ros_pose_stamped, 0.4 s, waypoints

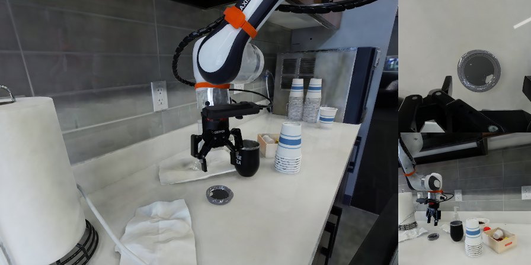R 446 185 97, -20 5 -98, 26 97 0, 88. Camera 69 537 373, 76 -57 -31, -61 -79 -3
pose: {position: {x: 0.4458, y: 0.1848, z: 0.0974}, orientation: {x: -0.130, y: -0.986, z: -0.014, w: 0.103}}
gripper: {position: 0.0881}

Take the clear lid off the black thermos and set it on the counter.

finished: true
